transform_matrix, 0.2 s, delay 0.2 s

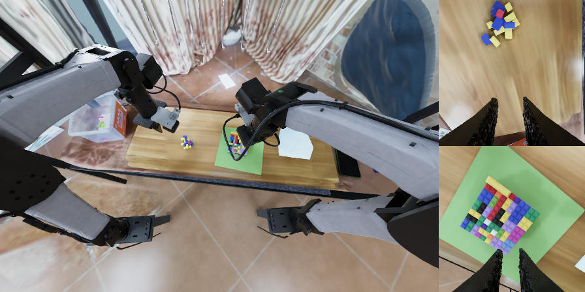R 279 -148 99, 16 5 -99, 34 -94 1, 19. L 340 173 110, -4 -5 -100, -92 40 2, 28. Camera 60 -23 555, 40 -4 -92, -5 -100 2
right matrix: 0.926 0.343 0.157 0.279 0.339 -0.939 0.051 -0.148 0.166 0.006 -0.986 0.099; gripper: 0.019
left matrix: -0.399 -0.916 -0.044 0.340 -0.915 0.401 -0.047 0.173 0.061 0.021 -0.998 0.110; gripper: 0.028

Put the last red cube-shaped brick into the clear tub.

right matrix: 0.927 0.342 0.157 0.280 0.338 -0.940 0.052 -0.148 0.165 0.005 -0.986 0.099
left matrix: -0.699 -0.714 -0.041 0.327 -0.715 0.699 0.024 0.127 0.011 0.046 -0.999 0.082
